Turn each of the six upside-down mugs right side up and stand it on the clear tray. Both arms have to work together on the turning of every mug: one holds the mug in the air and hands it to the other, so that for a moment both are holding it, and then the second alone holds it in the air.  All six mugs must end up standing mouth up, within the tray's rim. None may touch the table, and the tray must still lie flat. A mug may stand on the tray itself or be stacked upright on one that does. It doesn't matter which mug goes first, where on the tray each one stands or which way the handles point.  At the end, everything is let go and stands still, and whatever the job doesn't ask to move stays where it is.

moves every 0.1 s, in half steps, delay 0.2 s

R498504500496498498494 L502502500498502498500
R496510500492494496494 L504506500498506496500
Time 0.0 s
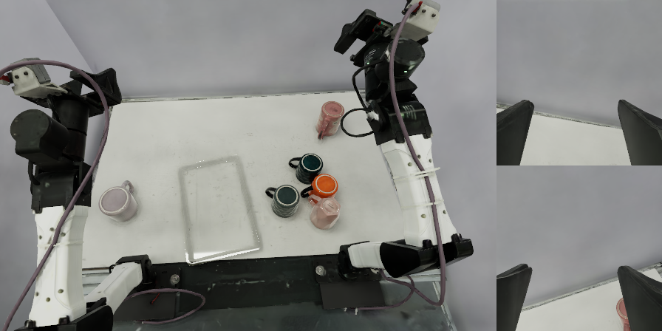C559 R560597395513488598594533491084 L410601370490477597594467501085

R492522498485488487490 L510514503495512490492
R484530497477480481494 L518520505491520485492
R476542493471472474490 L528532506487528481490
R470550490468468470493 L536544508485532477495
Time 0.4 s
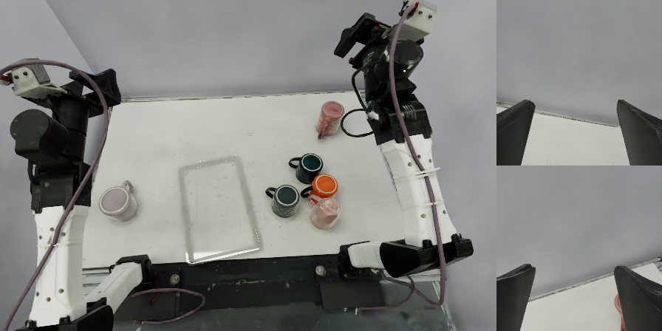C559 R559602395509497600596528493073 L411603370493480598593463499077

R465564486466464468489 L544552510483536475493
R461572486464464466493 L549558511483536475495
R459578486464464466489 L552556509485536475493
R459578484466464466493 L552554509485536475495
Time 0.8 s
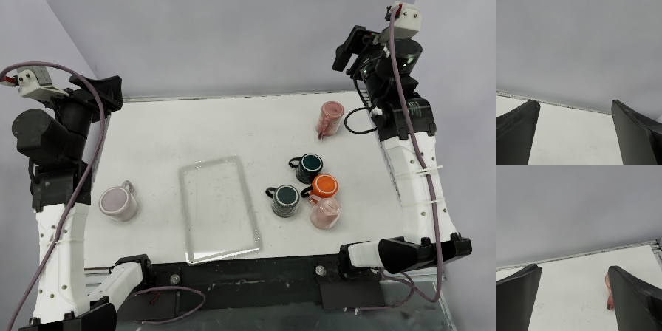C559 R555613394495516599599515502060 L415611371505488599588453490069

R461576484466464468490 L550550507487536475493
R463574482468462468494 L550540505489536475500
R459574482468462468489 L548538505491534475493
R457574482468460468493 L550534505493534476500
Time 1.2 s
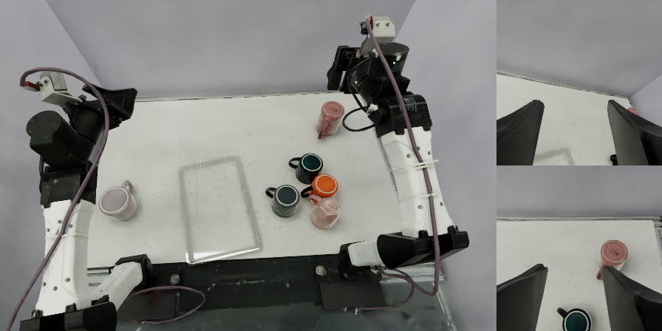C559 R552627393485537592599503515049 L421622373518497598579441483061

R455572482468460468495 L550532507495534476500
R455568482468460468500 L550532507495534476500
R455570480468460470500 L550530505497536476500
R457570480468460470500 L550528505497536476500
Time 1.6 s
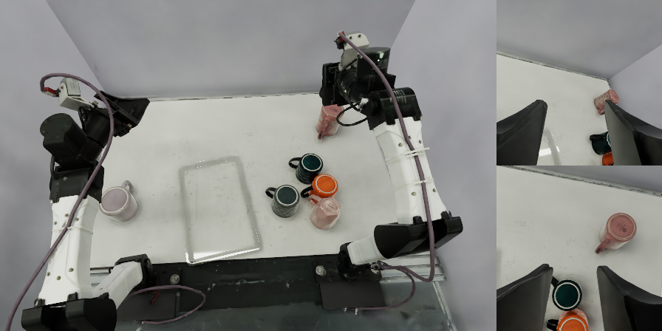C559 R547641391478556580595494530043 L427631375531502595568430479057

R459572478468460470500 L550526503497536476500
R459572480468462470500 L550524503497536476500
R459572478467462472500 L548526501497534476500
R461570478467462472500 L550526501497536476500
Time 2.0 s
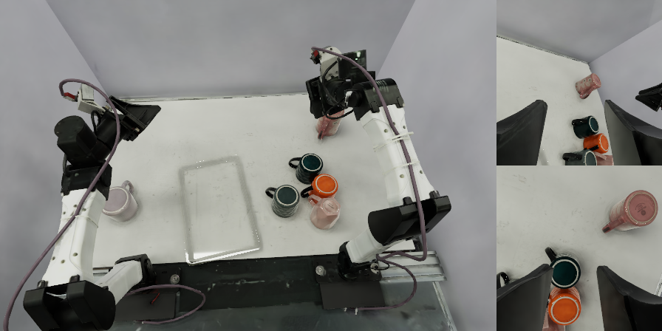C559 R542655389476574563588489547043 L432639376544504590555420476057

R463570480467462472500 L554526499497536476500
R465570480467462472500 L556526499497538476500
R465570480467462472500 L554526497497538476500
R469572478468464470500 L552526497499536478500
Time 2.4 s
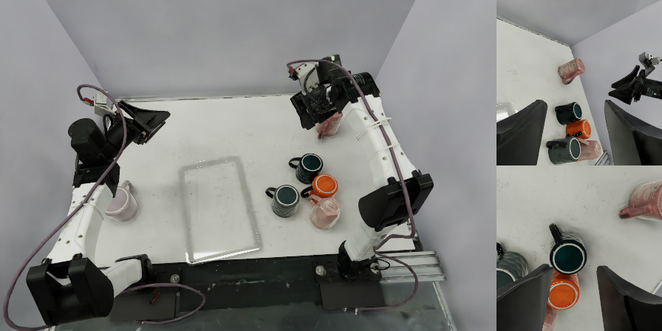C559 R537666388477586546579488560043 L437647378555504583543413476057

R473574479468464470500 L550524497499536478500
R475574481468466470500 L550522495499534478500
R483552483477472477500 L540508492503528482500
R485550485479474479500 L537504490503526484500
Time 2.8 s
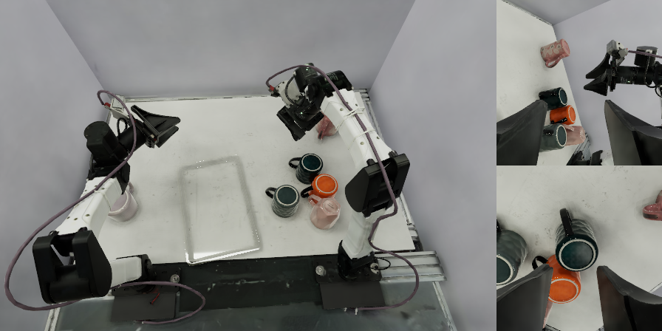C559 R532680386483595526567492574043 L443655380567502575528407477057

R489544485481476481500 L533498490505526486500
R487546487481476481500 L533500490505524486500
R489534489485480485500 L527502489505520490500
R493528490485482485500 L523500489503518490500
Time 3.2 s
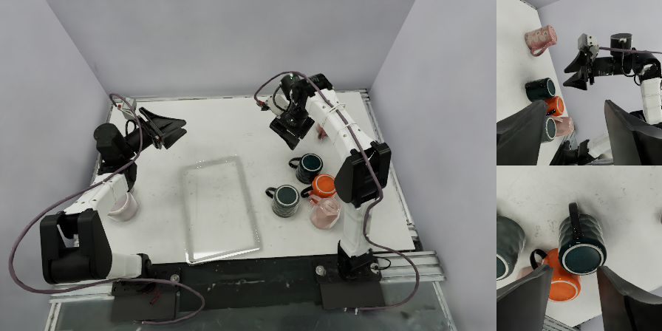C559 R529691384491599513558495582043 L447658380574498567517404478057

R495516490487482487500 L521494489505518490500
R494514492489484487500 L519496491505518490500
R493516490487484487500 L519498491502516492500
R495516486487484487500 L519496489502514494500
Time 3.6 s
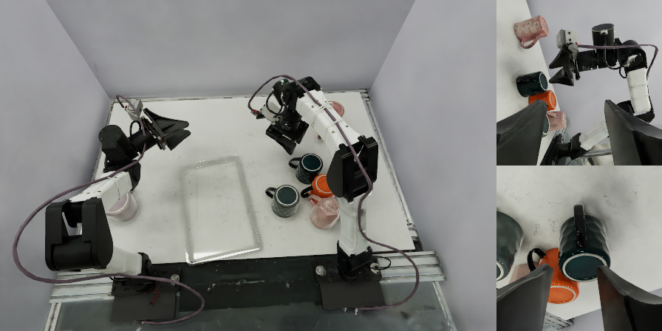C559 R528696384495600506553497585043 L448660380577495563511403479057

R495508490490486491500 L517492489504512496500
R497506488490488491500 L515494489504512496500
R497504488490488491500 L514498493504512496500
R497508490490488491500 L514500493502512496500
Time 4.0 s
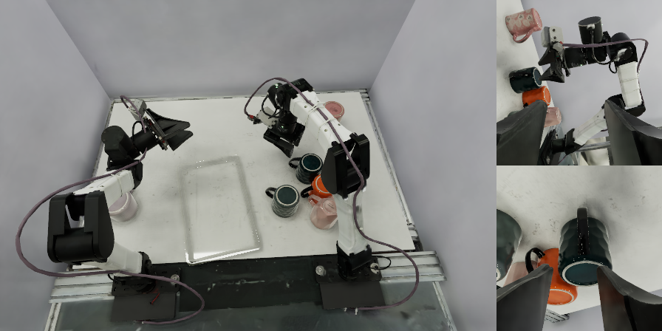C559 R528699384498600502550499587043 L449660380579494561508403479057

R497506488490488491500 L512498493504510496500
R497500488492490494500 L510494493504508498500
R496494492496492496500 L510492493506506498500
R496490492498492496500 L510492493506506500500
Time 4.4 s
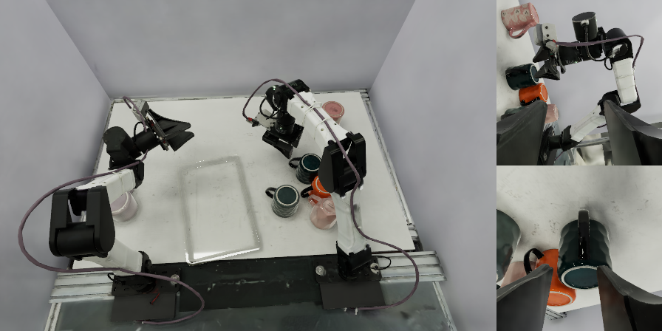C559 R527701384500600499548501588043 L450661380581493559506402480057

R496490492498492496500 L508494494506506500500
R496490492496492496500 L508496494504504500500
R496490492496492498500 L508496494504504500500
R496490492496494498500 L508496494
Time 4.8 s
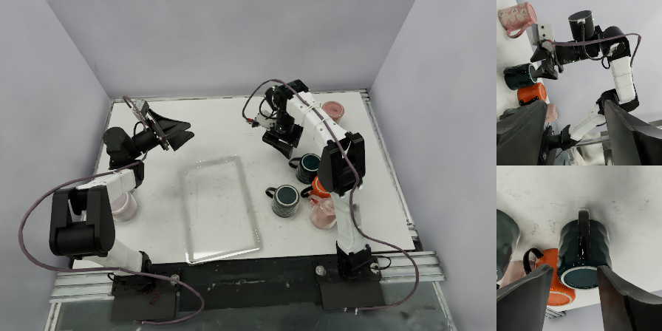C559 R527701384500600500548500588043 L450661380581492558505402480057

R499492490496494498500 L508496494
R499492490496494496500 L508496494
R499492490496494496500 L508496494
R499494490496494498500 L508496494
R499494490496494498500 L506498496
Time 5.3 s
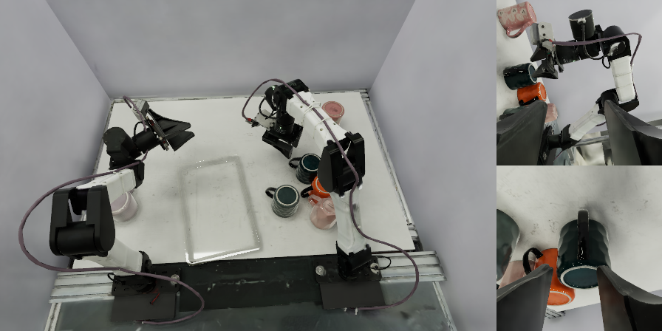C559 R527701384500600500548500588043 L450660379581492558505402479057

R499494490496494498500
R499492490496494496500
R499492490496494496500
R499494490496494498500
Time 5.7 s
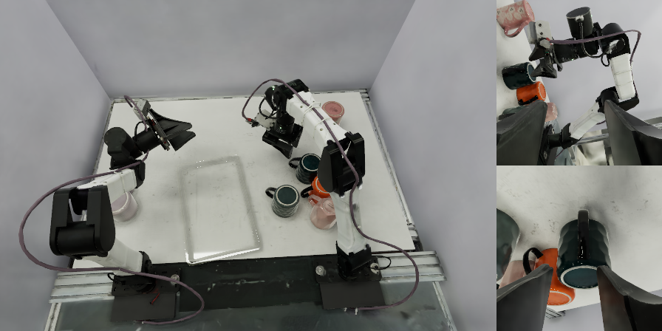C559 R527701384500600499547500588043 L451660379582491557505403478057

R496494492498494498500
R496494494498494498500
R498496494
R496496494
R498496494
R498496494
R498496494
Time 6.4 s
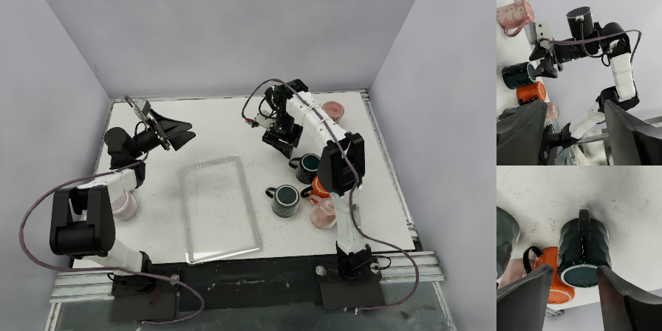C559 R527700384500600499546501589043 L451660379582491557505403478057

R498496492
R496494492
R506498500
R514500507
R515518511500494498500
R517538513
R516562507
R516578505
R512578505
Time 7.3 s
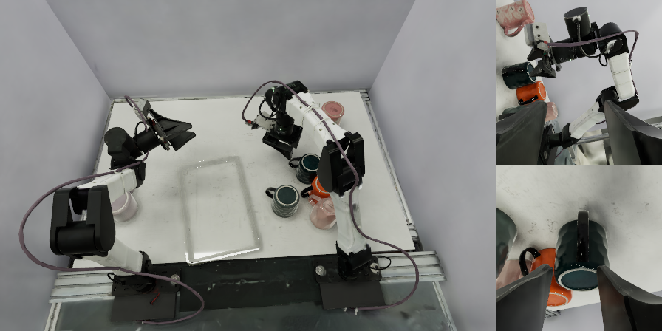C559 R528705384501600497544502590043 L451660379582491557505403478057

R510572507508498502500
R510560509510498503500
R510550509512498505500
R507528514514498505500
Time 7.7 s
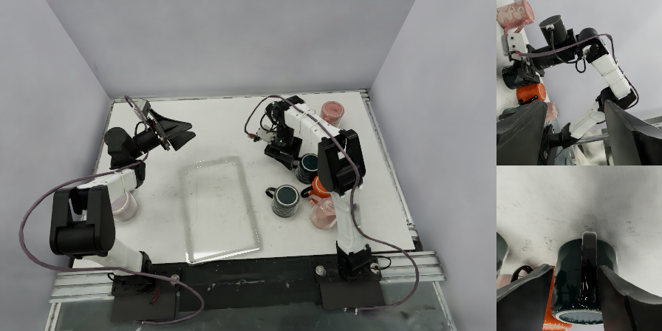C559 R531720381504600493544504590043 L451660379582491557505403478057

R503512516514500505500
R501492516512500505460
R501484514510500503460
R504480508508500502473
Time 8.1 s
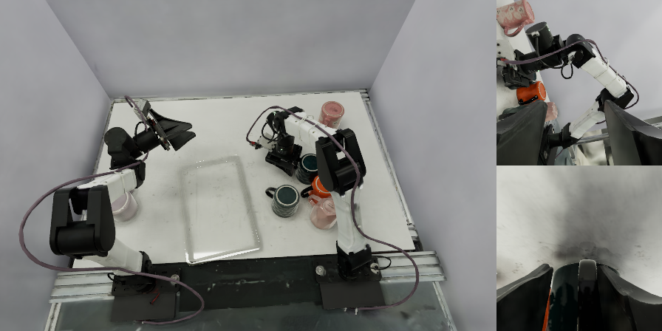C559 R531727381503600496544502590028 L451660379582491557505403478057

R504480500504500502487
R504480498502500502487
R504480498502500502487
R504466498
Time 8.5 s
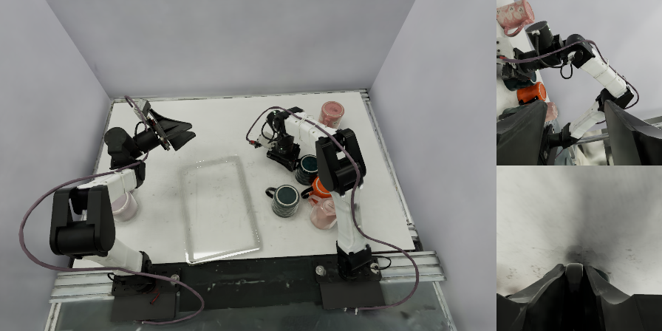C559 R531727383503600498543501590015 L451660379582491557505403478057

R504452500
R504422502504502504490
R502392508506502506490
R504390506506502504490
R504378502505504510490
R505372490501506514490
R503360488501508520490
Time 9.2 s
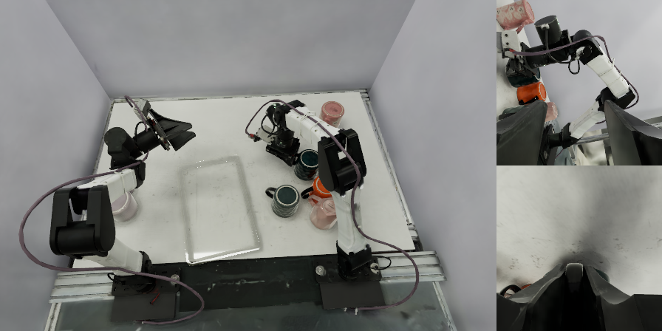C559 R529717386499600500544500590015 L451660379582491557505403478057

R503380488501506516490
R497378482501508522490
R491378475499508526490
R485370475498510534490
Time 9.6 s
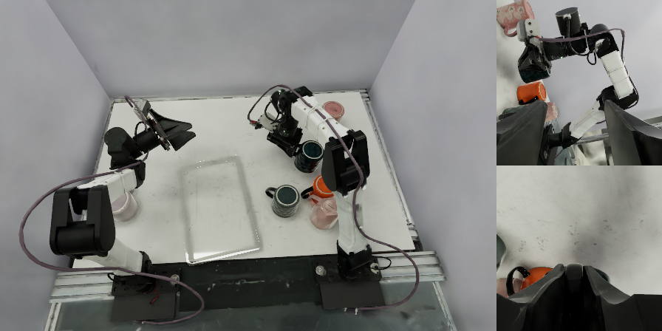C559 R528705387491600501546503589015 L451660379582491557505403478057

R491388477500510528490
R481390473500512534490
R472388466498514540490
R470394468500514538490
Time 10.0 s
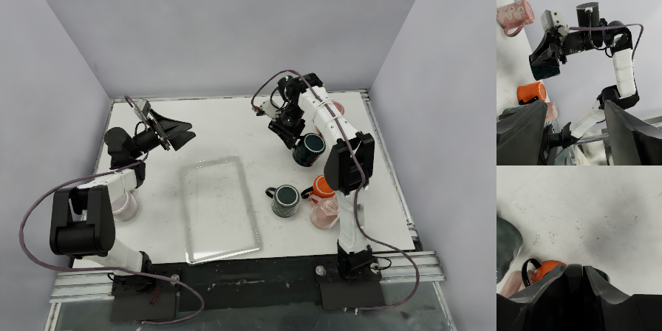C559 R526695388478598501549510587015 L451660379582491557505403478057

R459390472503514546490
R454396467503516552490
R446392467503516560490 L502500500500502500500
R440392467503518564490 L504500498
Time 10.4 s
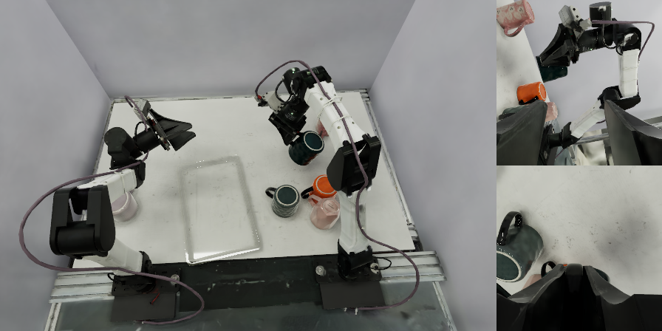C559 R522687386464593502551517584015 L451660379582491557505403478057

R433394472502516568490 L510502497500508500500
R429398478504516570490 L516502495500512500500
R425396482504514574490 L526506493500516500500
R425392486504512574490 L532502494502518500500
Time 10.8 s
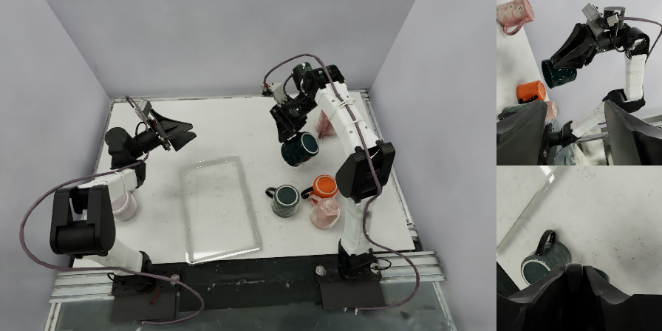C559 R516678382444582506552531580015 L452661378583492555504402479057

R425382488506512576490 L538496492506520500500
R424376490506510576490 L540492492508520500500
R427372488506508576490 L540488492510518501500
R429366488506504576490 L540488492510518501500
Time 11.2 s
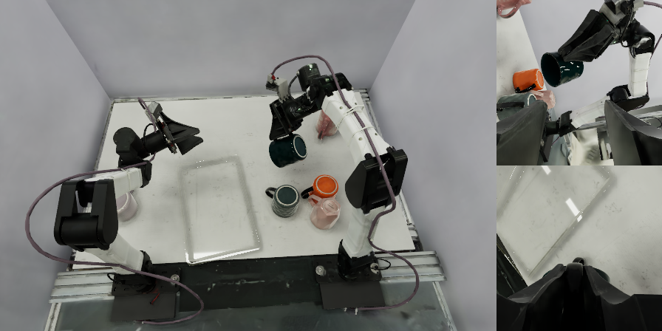C559 R508672381425565510550545574015 L458665377588493547502402482057

R431362488506502576490 L540490492510518501500
R435364486506498572490 L538490494508516500500
R449376487507496558490 L526488497508512498500
R455378486509492555490 L522486499508510498500
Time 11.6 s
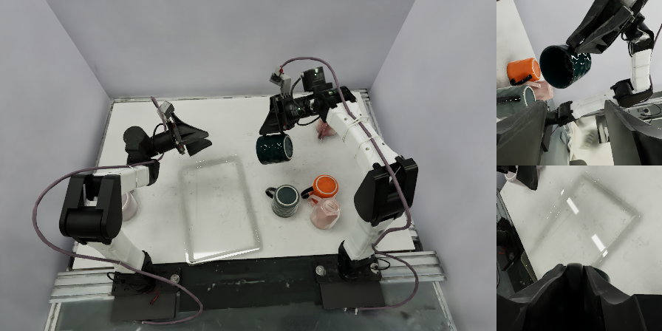C559 R501664381412544516542559569015 L465666375592493538501402481057

R459384480509490549490 L518486501508510498500
R463392472509488547490 L518484503508510498500
R468398468510488541490 L516484501508508500500
R472400468512488539490 L514484503508508500500
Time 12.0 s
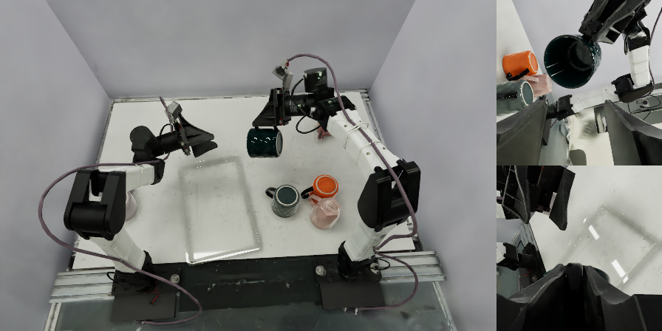C559 R497658383406529519534567566015 L468667374594493533499402481057

R478402469514488537490 L512484503508508500500
R480404467514488537490 L512486503506508500500
R482406467514488535490 L512490503506508498500
R484408467514488533490 L510490503506506498500
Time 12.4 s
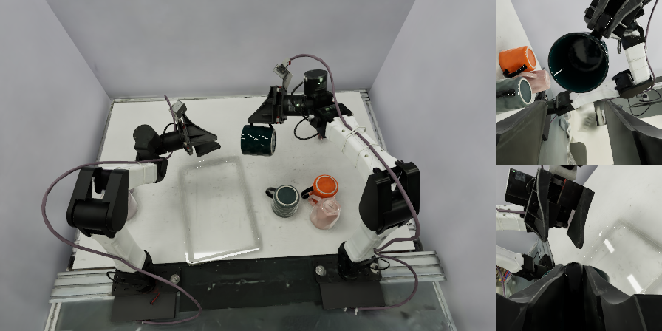C559 R494654383403517519525573564015 L471667373596493528498402480057

R486410467514486531490 L508486504506506498500
R490416467515488525490 L506484504506504498500
R492424468515488519490 L504480506508502498500
R494434468515490515490 L502482506506502500500
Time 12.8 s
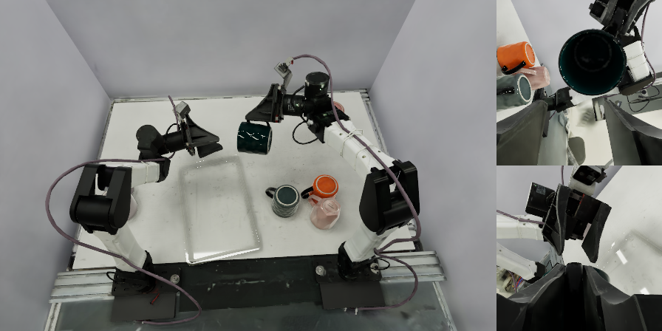C559 R492651383402508519518575563015 L472668373596492525497402480057

R496442468513490511490 L502484506506502500500
R496446470513490511490 L502486508
R496448470514492509490 L502486508
R498448472514492509490 L500488508
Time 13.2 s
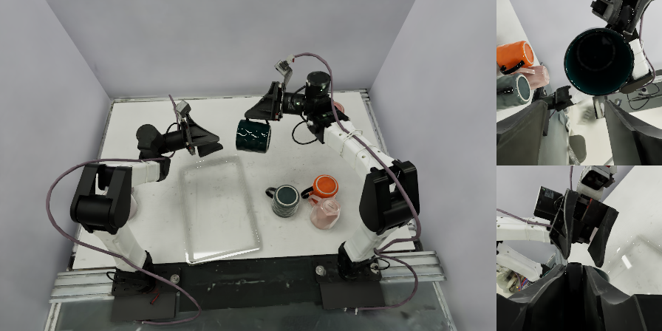C559 R492649382402506518516576563015 L472667372597492524497402479057

R498448472516492509490 L500488508
R498448472516492509490 L500488508
R498448472516492509490 L502488508
R498448472514492509490 L500488508
R498448472516492509490 L500490508
R497450474514494509490 L500492506
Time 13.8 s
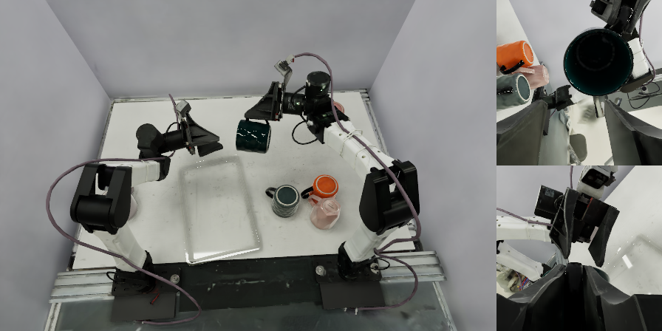C559 R492648382402506517515575564015 L472666372597492524497402478057

R497454478514494509490 L500494506
R497460480512496507490 L500494506
R499462480510496507490 L500492506
R499464482510496507490 L500494506
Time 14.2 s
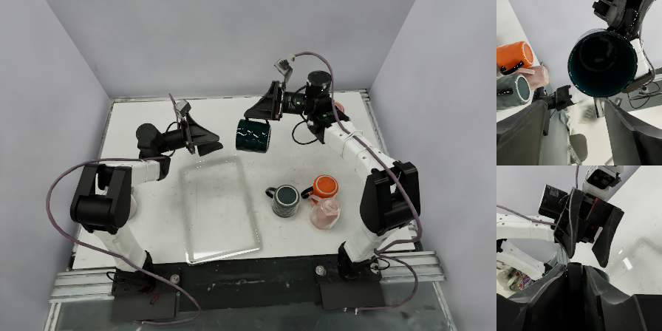C559 R492647381401504516514575565015 L472666372597492524497402478057

R499464482510496507490 L500494506
R499464482510496507490 L500494506
R499464482510496507490 L500494506
R499466482510496507490 L500494506
R499464482510496505490 L500494506
R499466482510496505490 L500496504
R499466482510496505490
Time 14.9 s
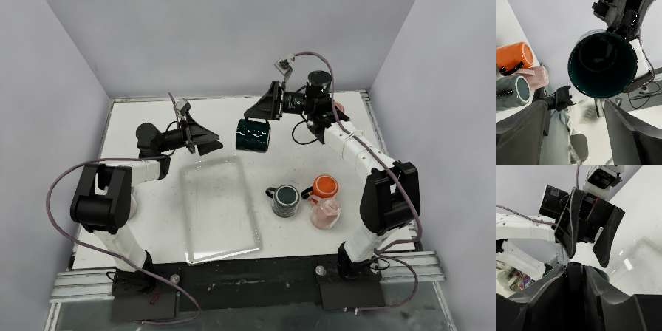C559 R491647381401504516514575565015 L472665373597491524497403477057

R499466482510496505490
R499466482510496505490
R497466482510496505490 L511512517496500500500
R495468484510496505490 L522522533494502500500
R495472490508498504490 L551524529492506500500
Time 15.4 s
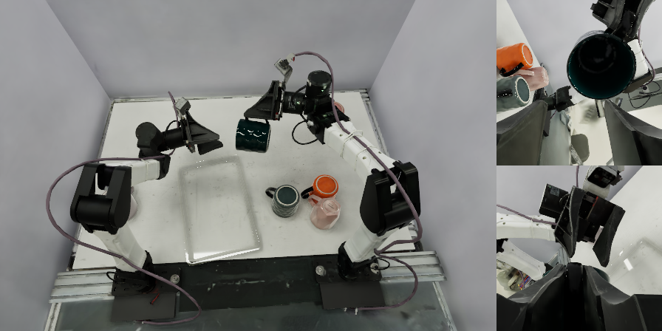C559 R491646380401503515513574566015 L472666374597491523497403477057

R492480496506498504490 L573522516488508499500
R494482500506500504490 L562510503490504499500
R494482502506500504490 L564498495
R494484504506500504490 L564496495
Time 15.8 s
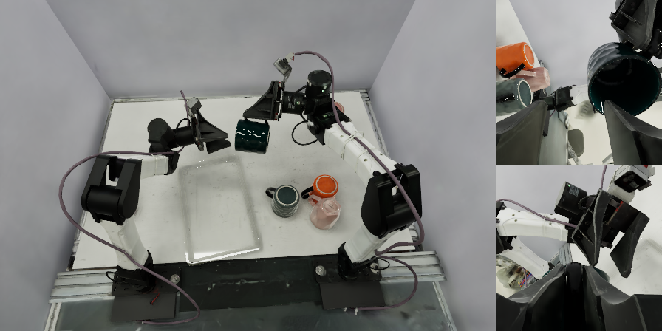C559 R491645379401503514512573567015 L482669375598493517496402482057

R492484504 L560494497500492500500
R492486506 L554492495502494500500
R492486506 L530488502504494500460
R494486508 L510488509504492500460
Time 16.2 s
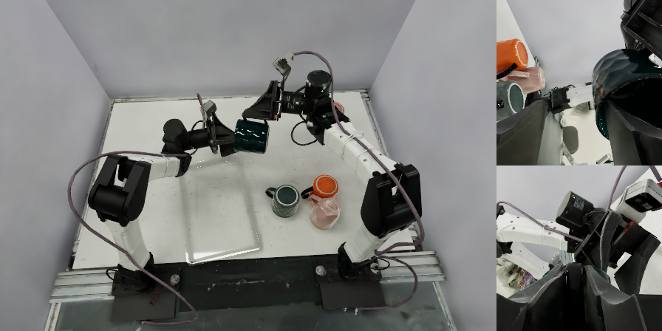C559 R490644379401502514511573568015 L492670373599493516496401484052

R494484506 L501496510502490500460
R492480500 L501516510494490502480
R492478498504498504490 L502520508492492504486
R492476496506496504490 L502522508488492503493
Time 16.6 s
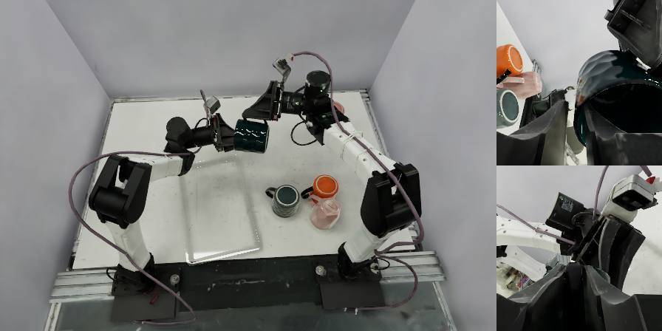C559 R490646380401504516514573567015 L492666373598491516494403478008

R492476496506496504490 L502522508486492503493
R492476496506496504490 L502522508486492503493
R492484496504496504490 L501516510486492501493
R492490498502496502490 L501508510488492499493
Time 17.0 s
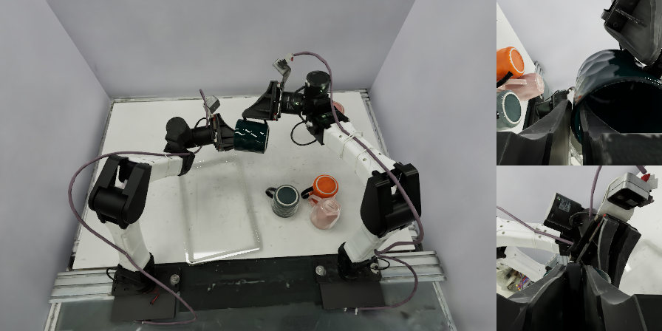C559 R490646380401504516514573567015 L492666373598490516494403476007

R492490496502496502519 L501508510488492499493
R492490496502496502519 L501508510488492499493
R492490496502496502517 L501510510488492499493
R492492498 L500506508490492499495
R494492498504496502500 L500504508492492500495
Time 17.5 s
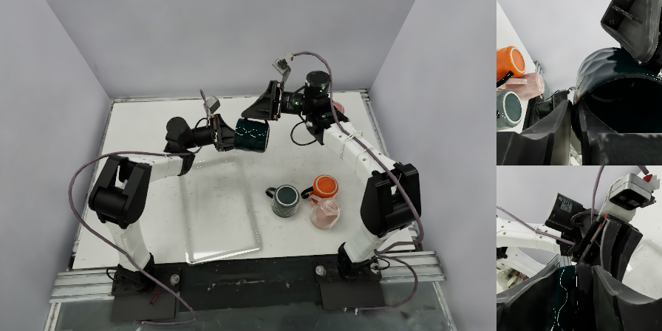C559 R490646380401504516513574566033 L492666373598491516495403477006

R494492498504496502500 L500504508492492500495
R494492498504496502500 L500504508492492500495
R504488500504496502513 L498504508492492500495
R516486501504496502513 L493504510492492500495
R542484500504500498522 L488504507494490502495
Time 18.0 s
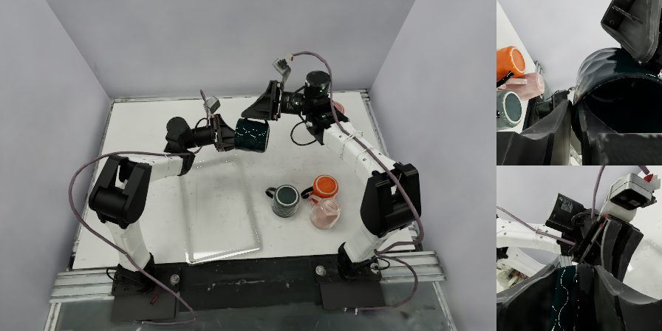C559 R490645380401503516513574566037 L492666373598491516495403478006

R568484504502504494514 L480502505498490504495
R592490495501514484522 L472504498499486514495
R605496490501522476513 L469498488503484524495
R577496484503518480509 L471486486507486520495
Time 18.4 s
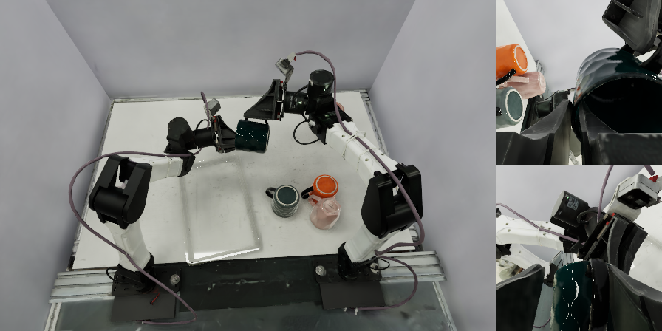C559 R496645380402505517515575564063 L492670373598495518498401483006

R564520471499520474514 L467482478511484527494
R558552471494526470513 L468490468512484533495
R562588469484534461509 L469498450512484541495
R568608466480540459500 L471494436514488543495
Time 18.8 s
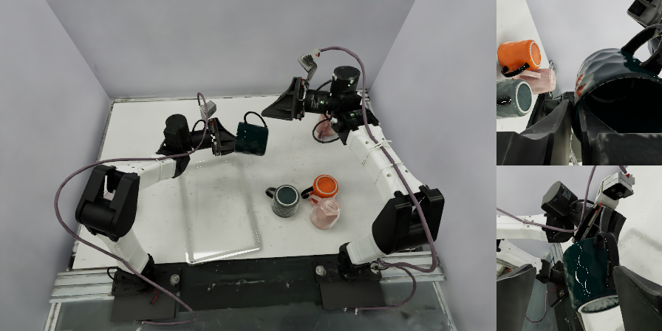C559 R506639374404511525526570567084 L490672372596510527514402487006

R559606481480536465500 L477492447516492531495
R563610483478536463500 L481498441512496533495
R565612483480538461500 L483506437510498535495
R559604487480534465500 L487502445508500529495
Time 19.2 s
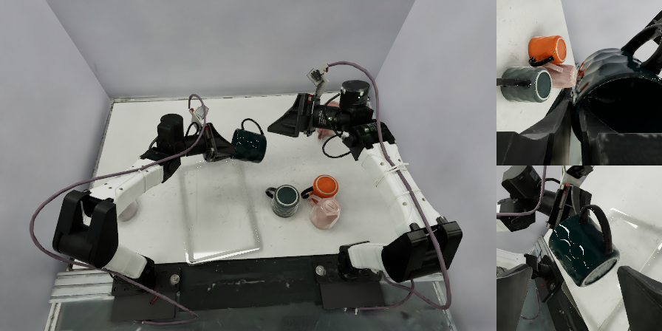C559 R513646366411525538544566560084 L485673364588531535537408488006

R563604477480536463500 L485488441510500529495
R568602474482536461500 L485480439512500531495
R559598479482532465500 L489474453513502525495
R564602473480534463500 L489466451515502527495
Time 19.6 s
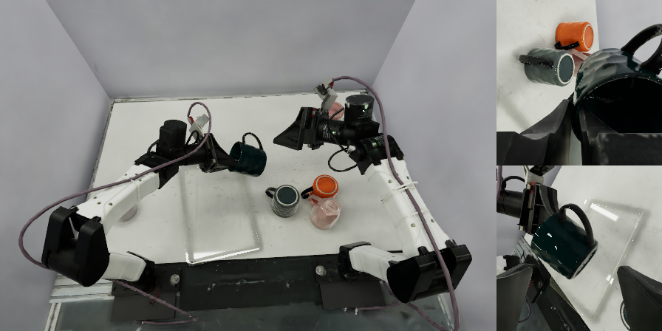C559 R518652361419535548558562552084 L483679357580547537553416493006

R566604470480536461500 L489458453514502529495
R557600475480530465500 L492450466517502521495
R560602465478530463500 L492448460517504523495
R564602463478534459500 L490450457515502527495
